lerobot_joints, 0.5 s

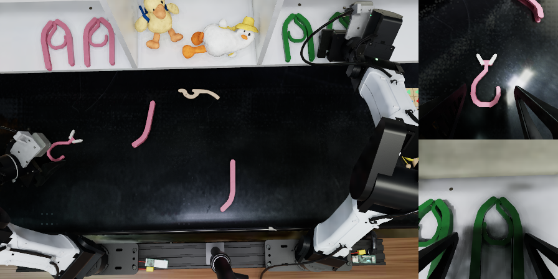R joints -14 113 75 -5 -11 -9, 518 -351 113, 74 0 -68, -1 -100 -1, 92. L joints 50 107 54 -48 44 105, 254 366 30, 44 -56 -71, -78 -63 1, 68. Camera 67 -9 891, 24 -2 -97, -2 -100 1
{"right_j1.pos": -13.8, "right_j2.pos": 112.6, "right_j3.pos": 75.0, "right_j4.pos": -5.2, "right_j5.pos": -10.8, "right_j6.pos": -8.9, "right_grip.pos": 100, "left_j1.pos": 49.9, "left_j2.pos": 106.8, "left_j3.pos": 53.7, "left_j4.pos": -47.7, "left_j5.pos": 44.3, "left_j6.pos": 104.7, "left_grip.pos": 74}

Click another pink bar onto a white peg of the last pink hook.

{"right_j1.pos": -10.4, "right_j2.pos": 94.7, "right_j3.pos": 57.6, "right_j4.pos": -8.5, "right_j5.pos": -8.2, "right_j6.pos": -7.3, "right_grip.pos": 100, "left_j1.pos": 49.9, "left_j2.pos": 109.3, "left_j3.pos": 53.8, "left_j4.pos": -45.3, "left_j5.pos": 44.3, "left_j6.pos": 104.0, "left_grip.pos": 74}
